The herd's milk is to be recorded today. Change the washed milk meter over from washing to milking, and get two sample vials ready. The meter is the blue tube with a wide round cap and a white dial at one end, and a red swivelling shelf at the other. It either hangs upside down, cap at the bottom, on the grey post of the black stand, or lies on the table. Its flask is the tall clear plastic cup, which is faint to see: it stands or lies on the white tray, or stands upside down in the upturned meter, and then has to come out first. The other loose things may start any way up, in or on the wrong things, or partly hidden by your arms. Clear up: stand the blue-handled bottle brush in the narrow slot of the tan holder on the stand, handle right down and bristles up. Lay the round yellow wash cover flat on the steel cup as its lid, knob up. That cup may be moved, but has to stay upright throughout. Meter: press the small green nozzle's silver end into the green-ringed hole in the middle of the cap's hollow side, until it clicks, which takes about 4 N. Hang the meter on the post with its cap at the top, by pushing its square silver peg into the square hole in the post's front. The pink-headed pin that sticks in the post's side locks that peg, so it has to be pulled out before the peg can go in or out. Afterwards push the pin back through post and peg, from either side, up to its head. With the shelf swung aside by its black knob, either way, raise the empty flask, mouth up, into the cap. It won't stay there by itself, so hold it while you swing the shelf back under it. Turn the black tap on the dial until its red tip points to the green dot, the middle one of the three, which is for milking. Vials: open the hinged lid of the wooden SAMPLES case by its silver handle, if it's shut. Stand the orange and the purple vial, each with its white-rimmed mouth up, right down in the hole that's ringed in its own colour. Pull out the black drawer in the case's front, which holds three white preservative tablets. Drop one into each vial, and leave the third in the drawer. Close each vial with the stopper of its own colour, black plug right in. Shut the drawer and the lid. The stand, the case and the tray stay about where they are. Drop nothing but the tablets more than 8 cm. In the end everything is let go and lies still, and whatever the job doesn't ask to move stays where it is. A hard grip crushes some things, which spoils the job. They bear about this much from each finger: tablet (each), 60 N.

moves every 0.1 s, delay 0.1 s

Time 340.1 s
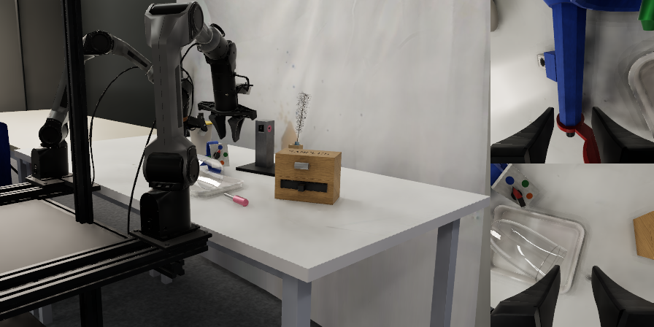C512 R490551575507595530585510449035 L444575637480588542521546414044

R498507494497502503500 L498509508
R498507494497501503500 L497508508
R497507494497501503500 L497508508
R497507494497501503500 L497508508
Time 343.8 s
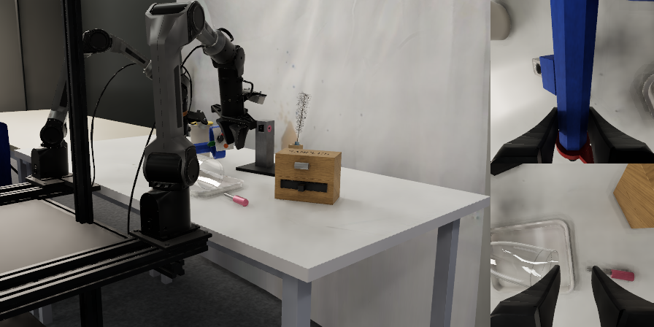C512 R494555569506596526559518421035 L447572643490591540527541413032

R501512484497518509500 L539464504502507477490
R500511486497515508500 L534468503502506480490
R501511485497516508500 L538464502502506478490
R501512485497519509500 L541461501502508477490
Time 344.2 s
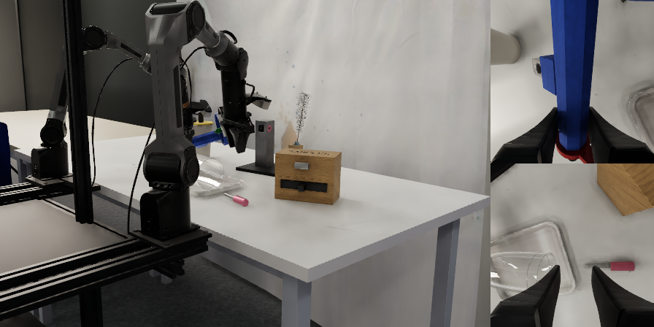C512 R495556566505597524544520412035 L455567644506592539529536411032

R500511487497515507500 L534465501502507480490
R500511486497517508500 L538462499502508478490
R500511485497519509500 L542459497502509476490
R501512483497522509500 L547455493503510473490
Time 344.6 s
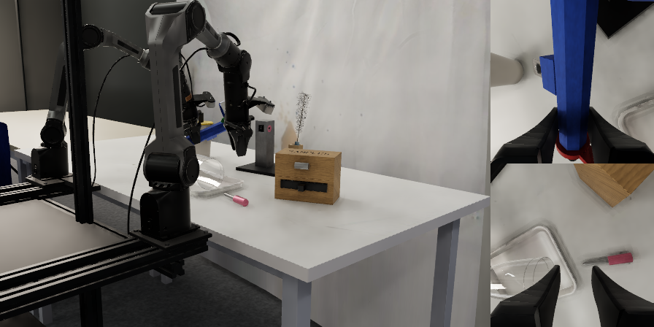C512 R496558563503597522527521406035 L463562644522590537529530409032

R501513482496523510500 L550452490503511471490
R500513482496524510500 L550452487502512470490
R500512483497524510500 L549452484502513470490
R499513482496524510500 L547454480502513471490
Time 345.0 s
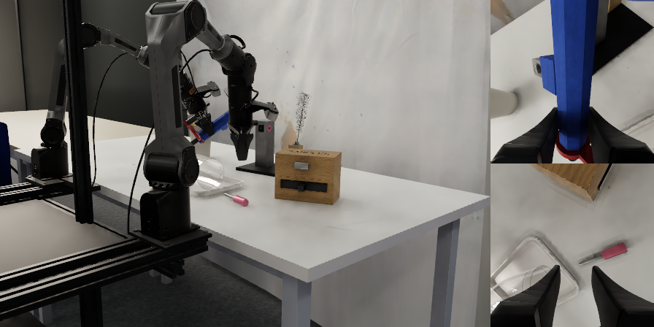C512 R498560559502598520503520402035 L475555641545583534527524407032

R499513482496524510500 L544456477502513471490
R499512482497524510500 L541459475502512471490
R498512482497524510500 L539460473502513471490
R498512483497524510500 L537462472501512471490
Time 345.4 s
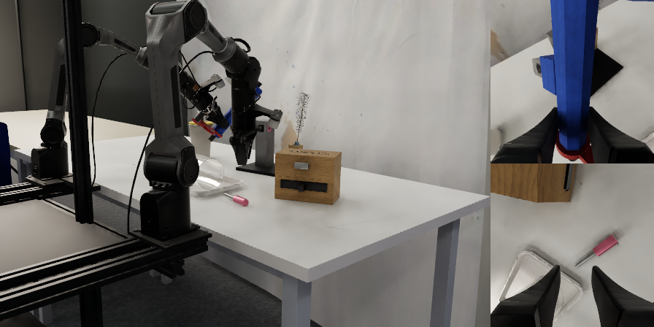C512 R499562555500598518477518404035 L487549637566569527522517404032

R498512483496525509500 L535465473501512471490
R498511483496525509500 L531472476500510470490
R497511483497525509500 L528478477499510470490
R497511483497524509500 L523485481499509471490
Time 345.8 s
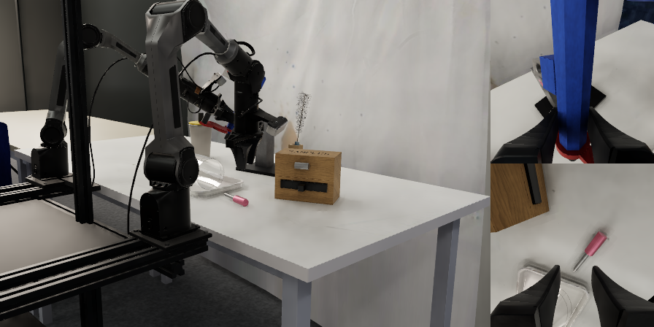C512 R500564551498599517452514413035 L496546631584551520517512402032

R496511483497524510500 L518489486499507471490
R496511484496524510500 L512494492499505473490
R495511484496524509500 L508498496499504474490
R494514485496522509500 L505498500499502478490
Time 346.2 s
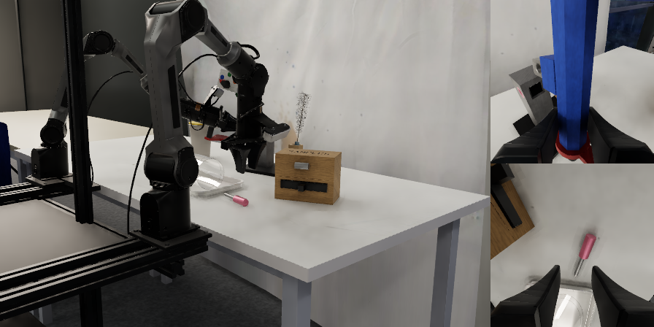C512 R501566547496599516431509428035 L501552627594532513512505401032

R494516487497520509500 L503496501499502481490
R494513490498514507500 L503488499500502485490
R494516494498509505500 L504484498501502488490
R493519496498506505500 L504482496501502490490
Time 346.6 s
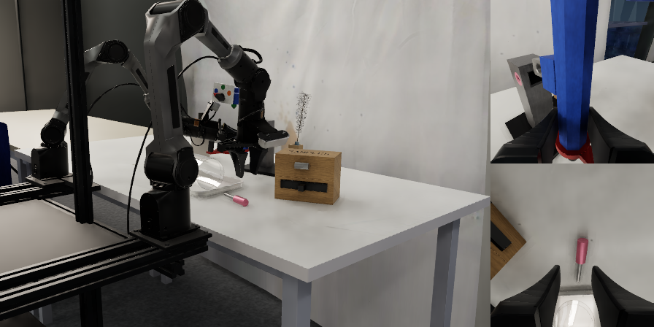C512 R501568545494599516419505442035 L501559629597522513512502401032

R493521496498505505500 L504482496501502491490
R492520496497504505500 L504482496501502491490
R492517496497503505500 L504480497502501491490
R492513496497502504500 L505481497502502491490
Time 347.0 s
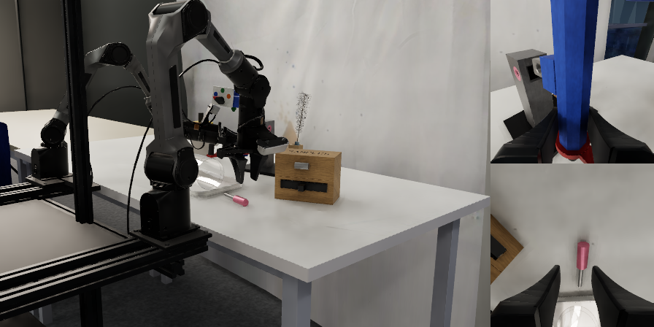C512 R501572545494599516417504444035 L501561629597521512512501401032

R492510495497502504500 L505482497502502492490
R492509494497502504500 L506482497501502492490
R492508494497501505500 L506481497502502491490
R492508494497501505500 L507478497502502490490
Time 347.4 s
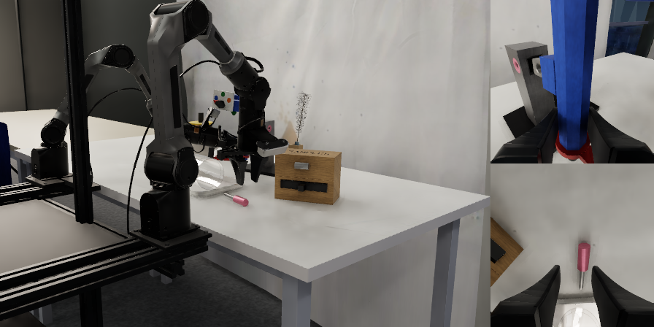C512 R501573545495599516416505445035 L501564630597522513513501401032

R492508495497501505500 L507475496502502490490
R492508495497501504500 L507472496502502491490
R492508495498501504500 L507471496502502491490
R492508495498501504500 L506471495502502491490
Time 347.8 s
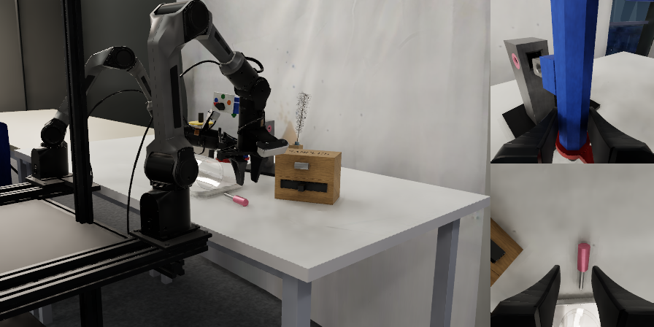C512 R501573545495599516416504445035 L501566630597522513513501401032

R492508494497501504500 L506472495502502491490
R492508495497501504500 L506472496502502491490
R492507495497502504500 L506472496502502491490
R492507495498501505500 L506472495502502491490
R492507495498501505500 L506472496502502491490
R492507495498501504500 L506472496502502491490
R492508495497501504500 L506472495502502491490
R492508495497501504500 L506472495502502491490
R500500500500500500500 L500500500500500500490
hold
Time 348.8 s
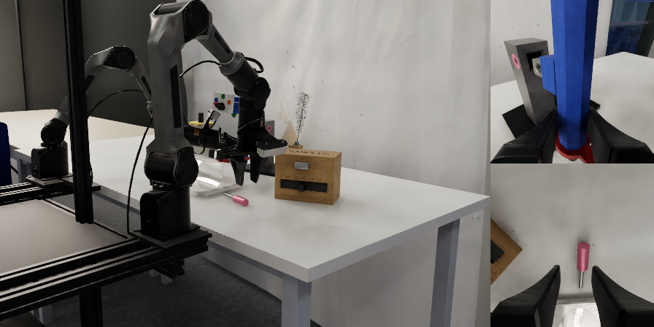C512 R501573545495599516416504445035 L501566630597523513513501401032

L501495499
R498502498 L502488498501501496490
R497503497 L503486498501501496490
R497503497 L501494499500500498490
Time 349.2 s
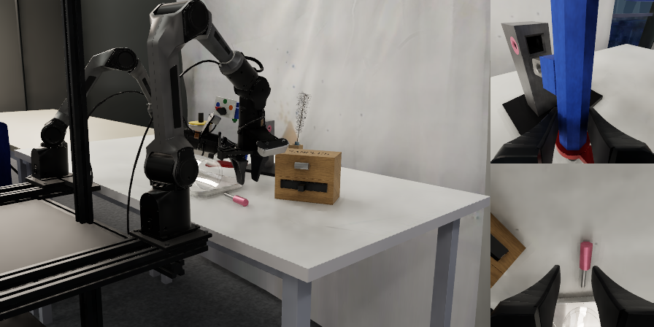C512 R501572546496598517416506446035 L500570631595527513514501401032

R497503498 L501498500500500499490
R496503498 L501496499
R497503498 L501495499
R497503497 L501495499
R497503497 L501495499
R497503498 L501495499
R497503497 L501495499
R497503497 L501496499
R497503498 L501496499
R496503498 L501496499
R496503497 L501496499
R497503497 L501496499
R497503497 L501496499
R497503497 L501496499
R497503498 L501497499
R496503498 L501497499
R497503498 L501497499
R497503497 L501497499
R497503497 L501497499
R497503498 L501495499
R497503498 L502494499500501498490
R497503498 L503491498501501496490
R497503497 L504487498501501495490
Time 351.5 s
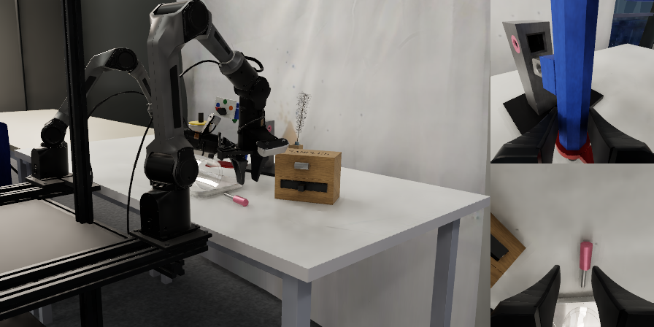C512 R501572546496598517416506446035 L500570631595527514514501401032

R497503497 L506485498501501493490
R497502498 L507483498501501491490
R497502498 L509484497501501489490
R497502498 L510485497501502487490
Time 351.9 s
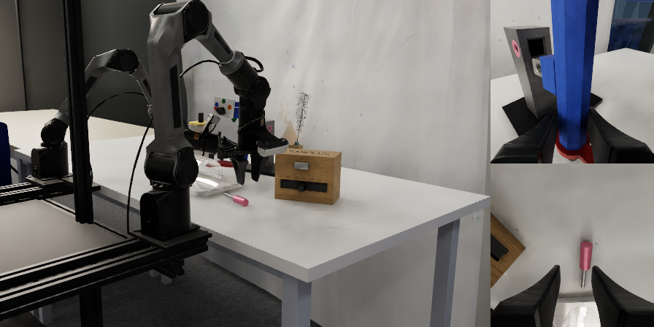C512 R501572546496598517416506446035 L500569631596523513514500401032

R497502498 L509486498501501489490
R497503498 L506486499501501493490
R498502498 L505487499501501495490
R498502498 L505487499501501496490
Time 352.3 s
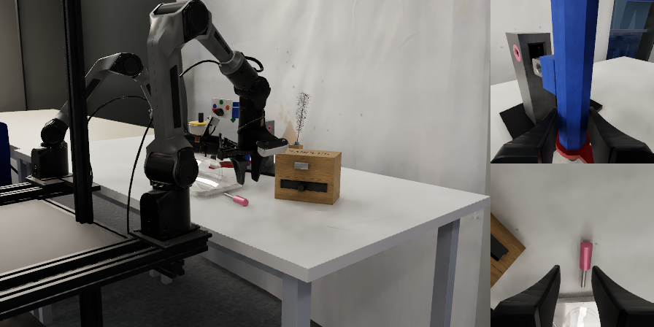C512 R501572546496598517416506446035 L502569631598516513513499401032

R498502498 L505487499501501496490
R498502498 L504488498501501496490
R498502499 L504489498501501496490
R498502499 L504489498501501497490
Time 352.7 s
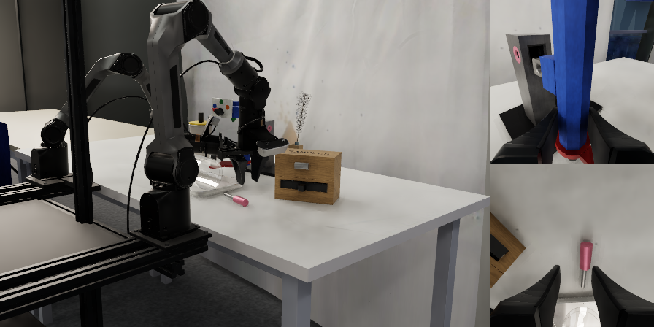C512 R501572546496598517416506446035 L502568631598516513513499401032

R498502499 L504489498501501497490
R498502498 L504489499501501497490
R498502498 L504489499501501497490
R498502499 L504489498501501497490
R498502499 L504489498501501497490
R498502499 L504489498501501497490
R498502498 L504489498501501497490
R498502498 L504489498501501497490
R498502499 L503490499
R498502499 L502492499
